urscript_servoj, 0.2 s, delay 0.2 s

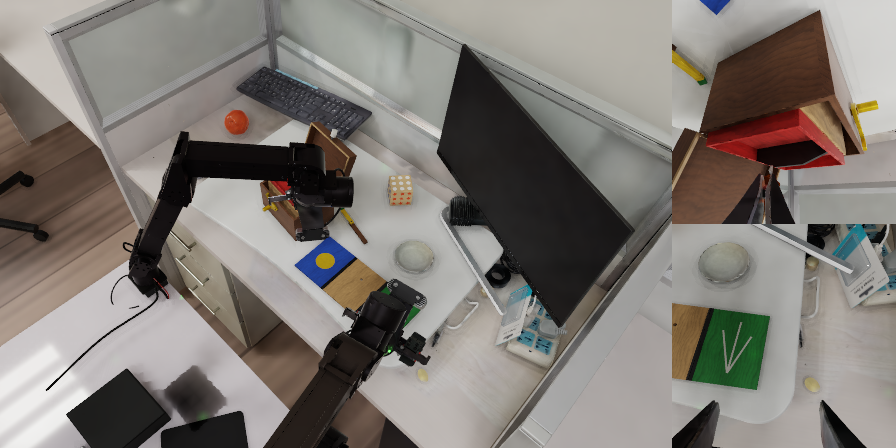R joints 11 45 46 -44 3 2, 250 -258 152, 70 10 -71, 14 -99 0, 62. L joints -43 118 113 -87 -39 80, 362 114 136, 36 47 -81, -81 58 -3, 6. Camera -150 -491 1063, 43 43 -79, 71 -70 0
servoj([0.2004, 0.7803, 0.7971, -0.7655, 0.0513, 0.0301]) # right
rq_move(73) # right
servoj([-0.7430, 2.0525, 1.9778, -1.5219, -0.6736, 1.4026]) # left
rq_move(239) # left

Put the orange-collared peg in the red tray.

rq_move(70) # right
servoj([-0.6983, 2.0283, 1.8903, -1.4464, -0.7183, 1.4996]) # left
rq_move(255) # left
